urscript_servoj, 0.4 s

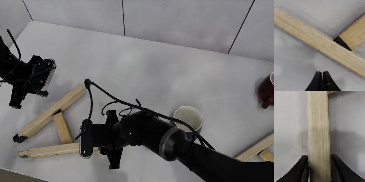R joints 57 115 -78 20 33 -71, 221 117 33, 4 49 -87, 92 33 23, 22. L joints 10 84 -61 -12 62 101, 297 310 100, 16 -16 -97, -99 -2 -16, 0. Camera 30 -29 625, 54 14 -83, 25 -97 0
servoj([0.9883, 1.9996, -1.3665, 0.3437, 0.5827, -1.2471]) # right
rq_move(198) # right
servoj([0.1705, 1.4594, -1.0672, -0.2080, 1.0905, 1.7701]) # left
rq_move(255) # left

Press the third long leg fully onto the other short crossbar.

servoj([0.9449, 2.0716, -1.5055, 0.4061, 0.7788, -1.2690]) # right
rq_move(255) # right
servoj([0.1427, 1.6705, -1.2242, -0.1385, 1.0810, 1.9507]) # left
